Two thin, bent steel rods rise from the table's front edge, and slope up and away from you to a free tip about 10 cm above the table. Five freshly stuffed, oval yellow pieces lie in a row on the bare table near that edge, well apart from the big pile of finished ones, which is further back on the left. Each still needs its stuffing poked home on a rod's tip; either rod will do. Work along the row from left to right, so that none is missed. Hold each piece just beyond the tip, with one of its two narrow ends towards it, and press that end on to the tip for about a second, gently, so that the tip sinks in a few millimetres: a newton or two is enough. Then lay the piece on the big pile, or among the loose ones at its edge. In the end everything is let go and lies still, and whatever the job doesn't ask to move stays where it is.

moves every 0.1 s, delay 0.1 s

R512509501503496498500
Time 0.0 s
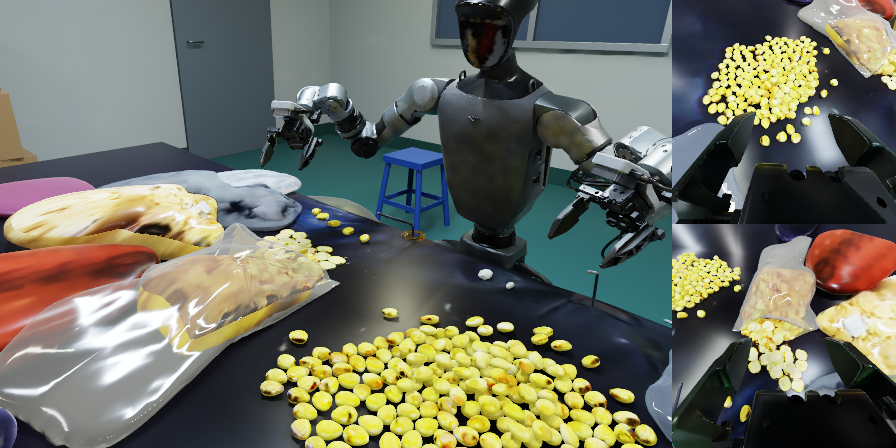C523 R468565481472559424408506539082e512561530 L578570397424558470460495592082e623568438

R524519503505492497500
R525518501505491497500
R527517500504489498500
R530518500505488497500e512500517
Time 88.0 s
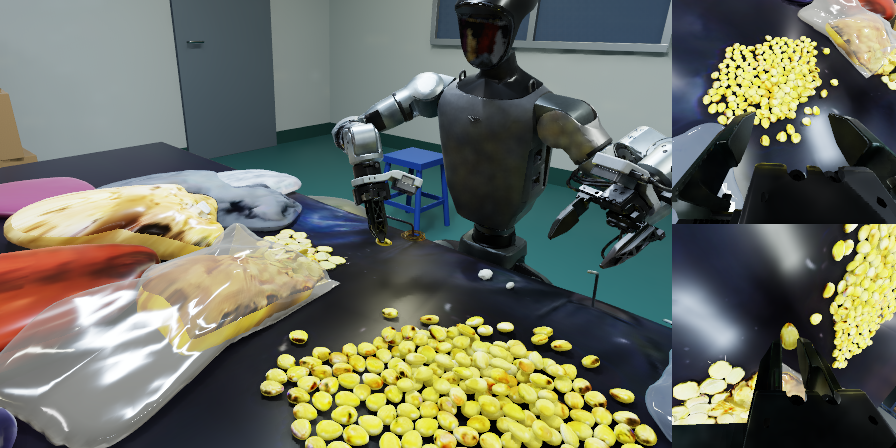C523 R519589440522590463500462408015e505554505 L578570397425558470460495592082e623568438

R501505471503522489500
R501504470502521489500
R500504471502522490500
R501504470502521490500e510498473
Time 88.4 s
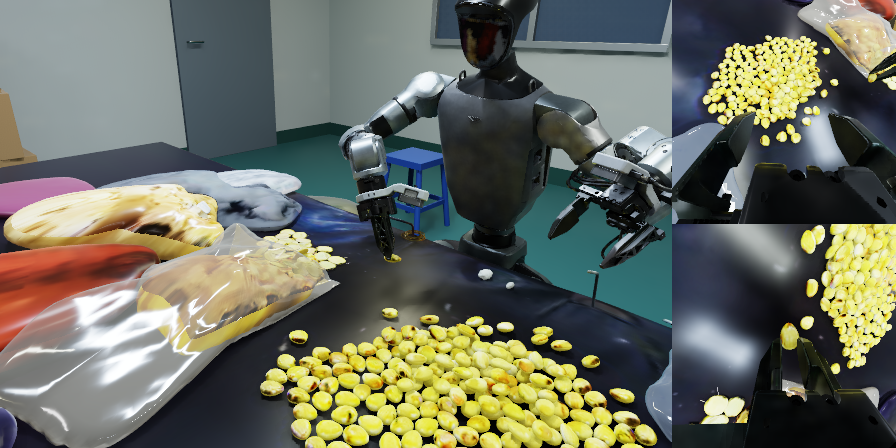C523 R521591432526588461474467409015e508556497 L578570397425558470460495592082e623568438

R502502469502521490500e512496472
R502504470502521489500
R502506471503522489500
R500508472502522489500
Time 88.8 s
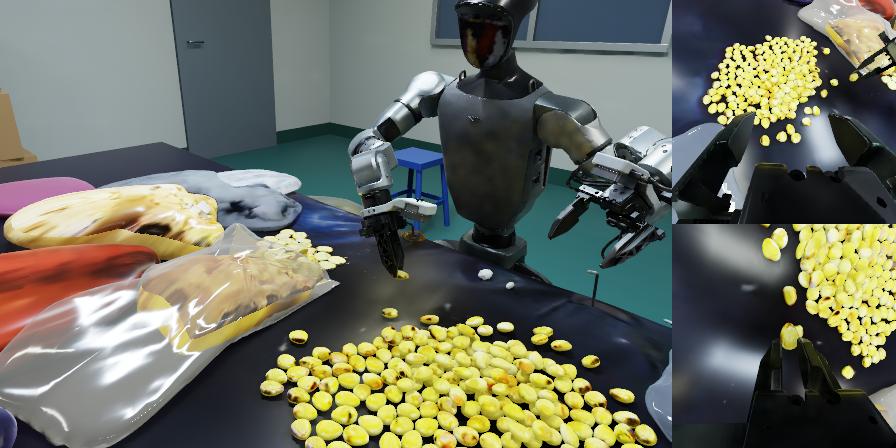C523 R524594421528586457446477419015e514556487 L578570397425558470460495592082e623568438

R500509473502521490500
R500506483501513494500
R497508488501512495500
R499509489500511495500
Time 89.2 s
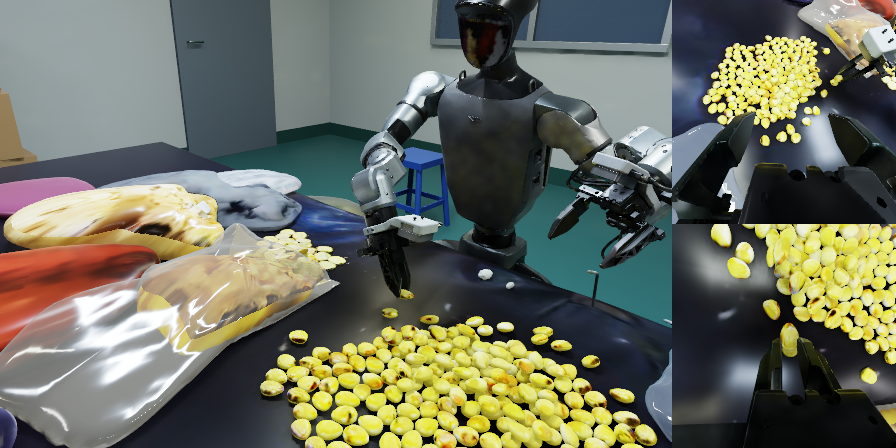C523 R524599415528584454429486431015e520556481 L578570397425558470460495592082e623568438

R501510489501512494500
R501504491500507497500
R500502493499504499500
R501502493499502500500
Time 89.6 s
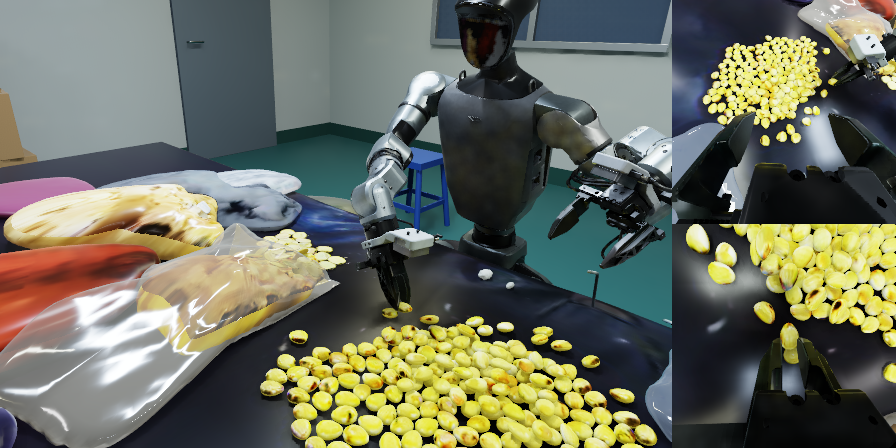C523 R524603413528583452420493440015e523557478 L578570397425558470460495592082e623568438

R502503493
R502503494499501501500
R502502494499500501500
R503502493499500500500
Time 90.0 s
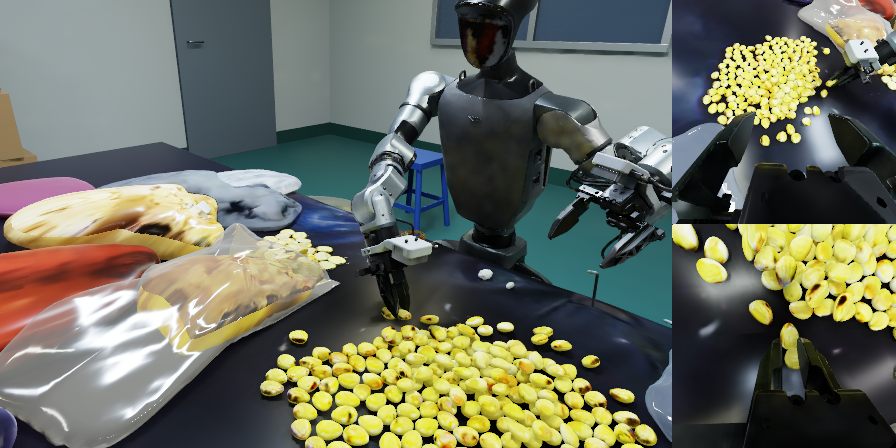C523 R525606412528583451418494443015e524556477 L578570397425558470460495592082e623568438

R502501495
R501497495
R502496496
R502496496
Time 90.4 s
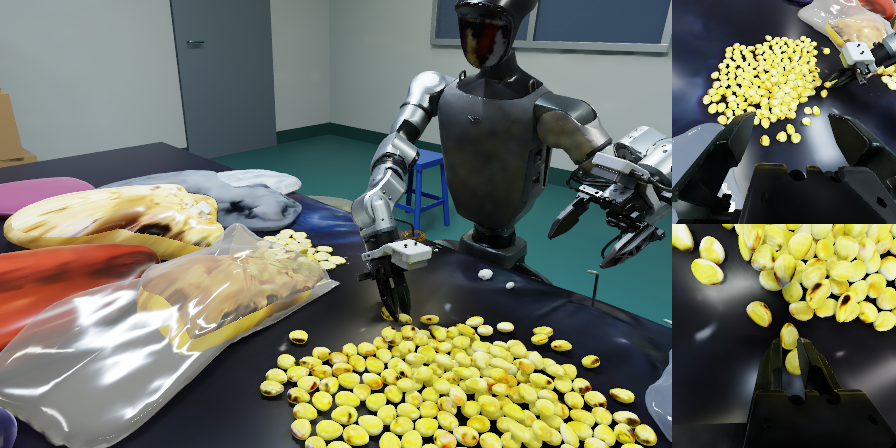C523 R525607412529582451418495443015e525556476 L578570397425558470460495592082e623568438

R502496496
R502496497
R501497497
R501497498
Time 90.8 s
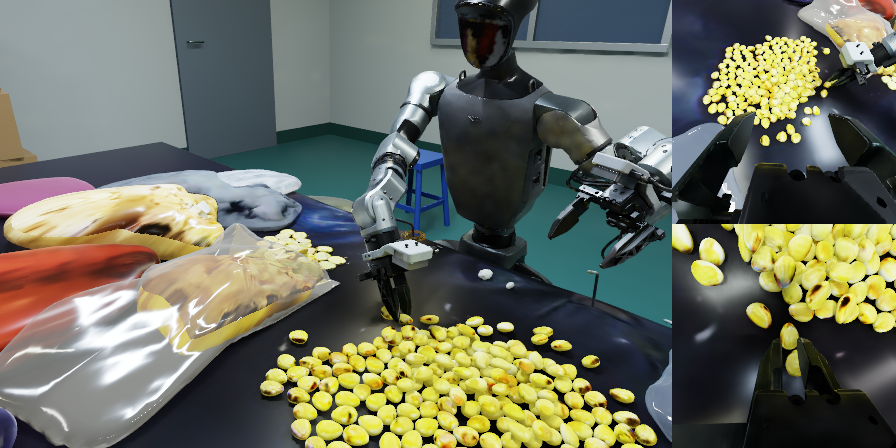C523 R525607411528583451418494443015e525556476 L578570397425558470460495592082e623568438

R500498499
hold
hold
hold
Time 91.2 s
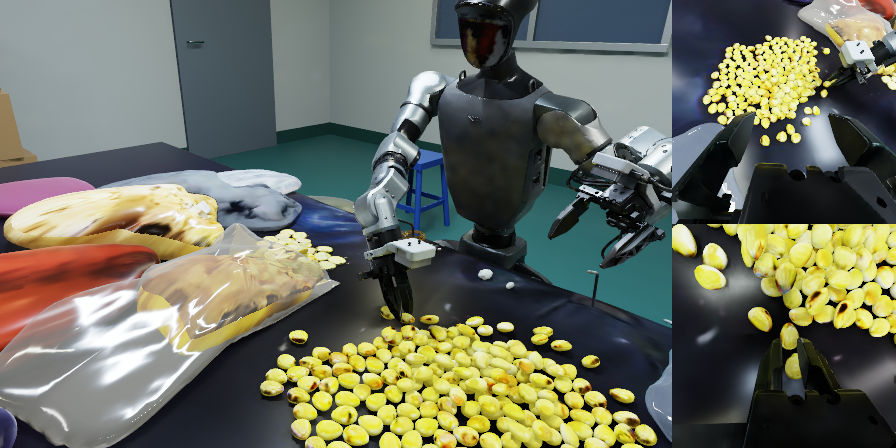C523 R526606411528582451419494442015e525555476 L578570397425558470460495592082e623568438

hold
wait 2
R500501500500501500519
R500500500500501500519
R500499500500500500514
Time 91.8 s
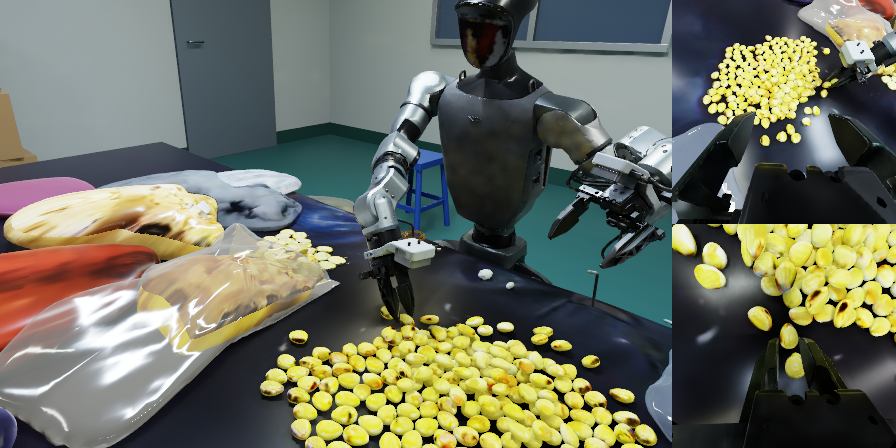C523 R526606411528583451418494443026e525555476 L578570397425558470460495592082e623568438

R500498500
R499485501
R499471502
R497454508499500500516
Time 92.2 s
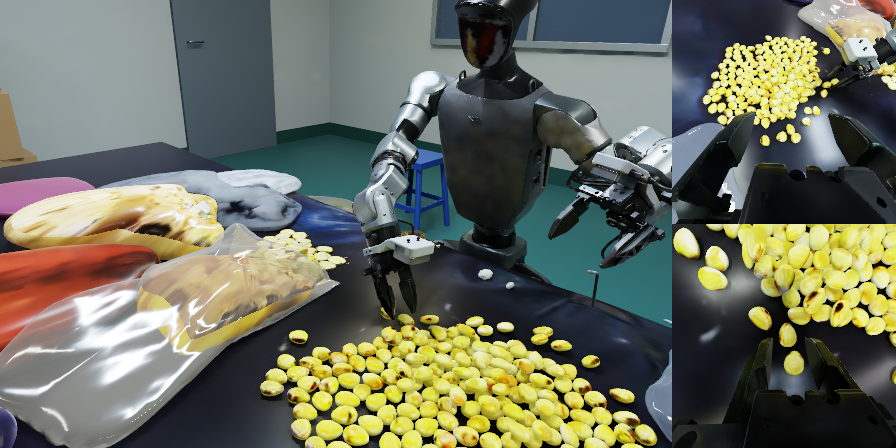C523 R524602411528583451418493443035e523555477 L578570397425558470460495592082e623568438

R495445515500500500516
R497461511500500500510
R504481504
R503495500
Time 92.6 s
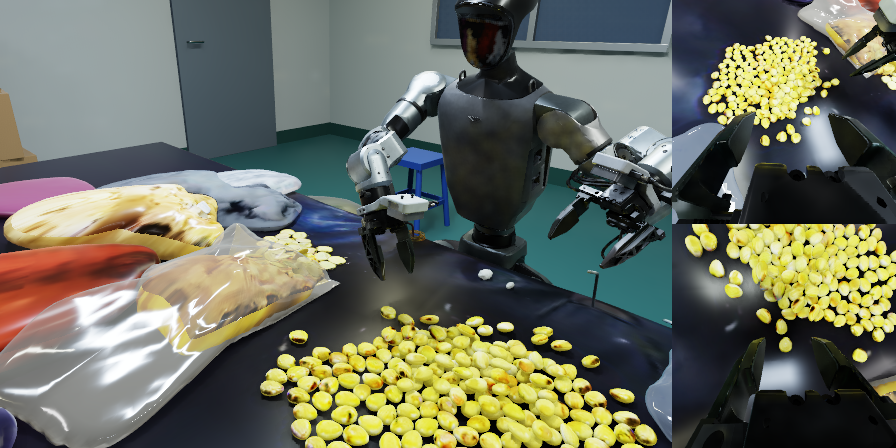C523 R523589415528583452418494442051e517553480 L578570397425558470460495592082e623568438

R501497498
R500497498
R499497498
R499498499
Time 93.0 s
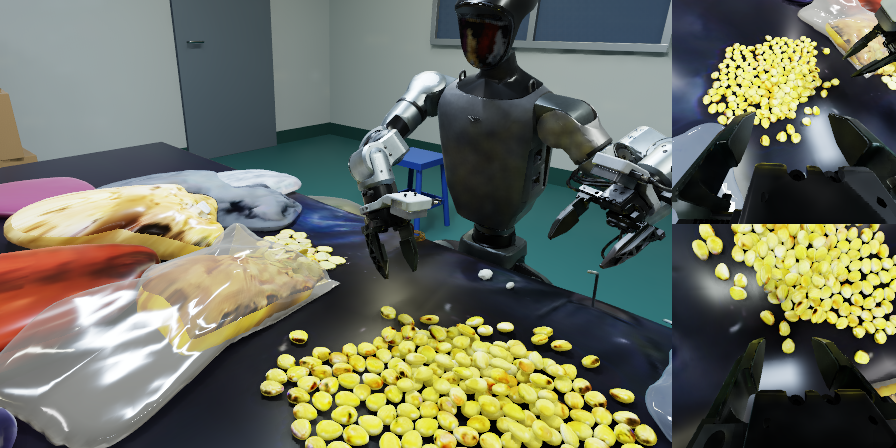C523 R524588415528583451419494442051e518553480 L578570397425558470460495592082e623568438

hold
hold
hold
hold
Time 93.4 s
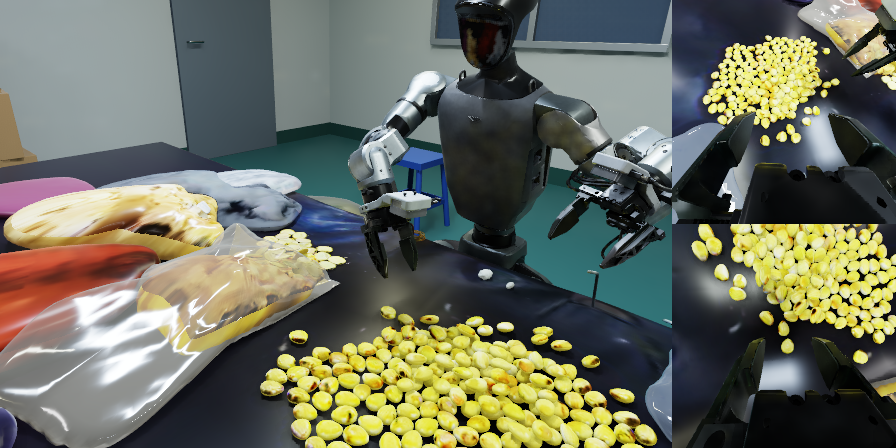C523 R523588415528583451418494442051e518553480 L578570397425558470460495592082e623568438

hold
hold
hold
hold
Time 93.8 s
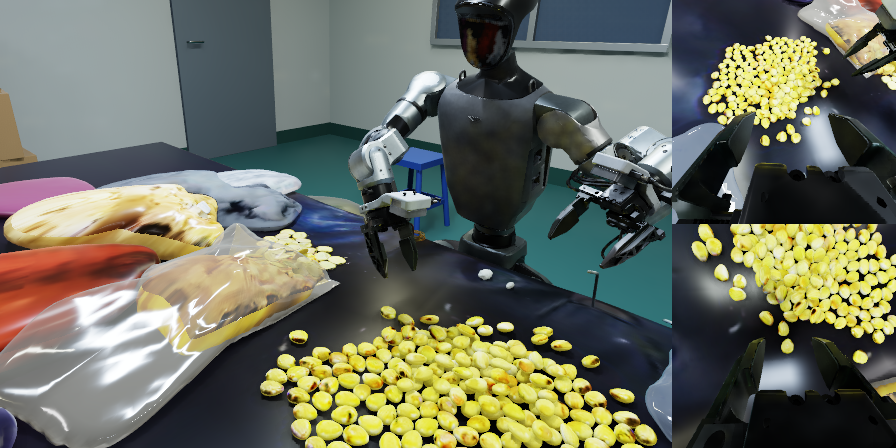C523 R523588415528583451418494443051e518553480 L578570397425558470460495592082e623568438

hold
hold
hold
hold
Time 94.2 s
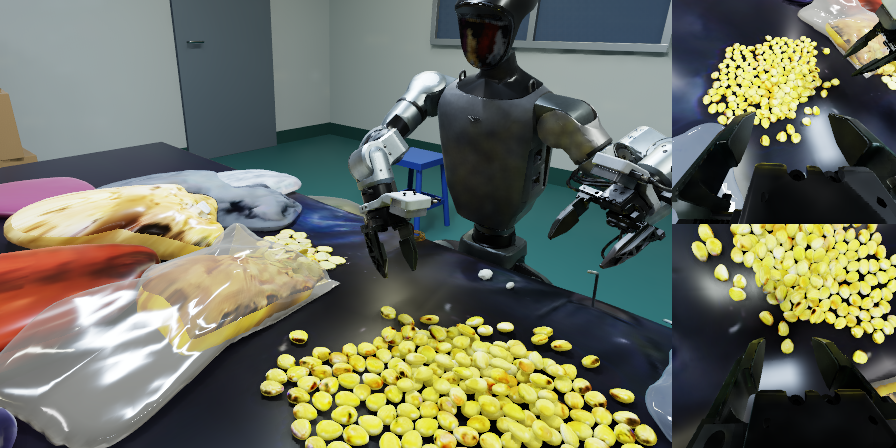C523 R523588415528583451418494443051e518553480 L578570397425558470460495592082e623568438

hold
hold
hold
hold
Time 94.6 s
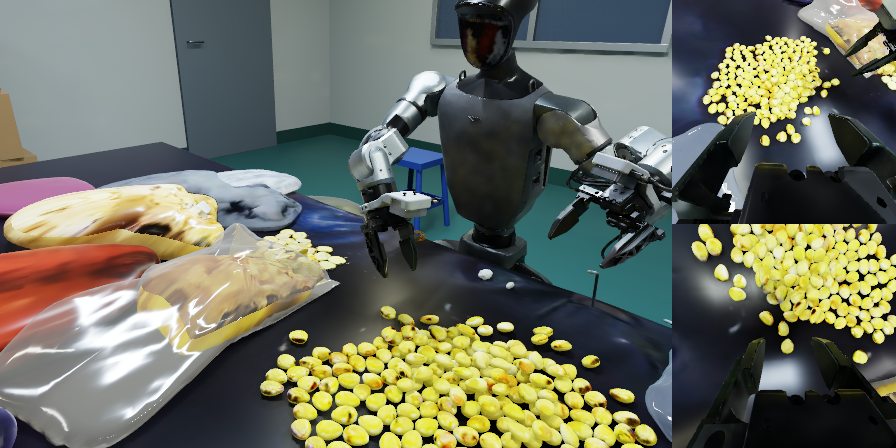C523 R523588415528583451418494443051e518553480 L578570397425558470460495592082e623568438

done
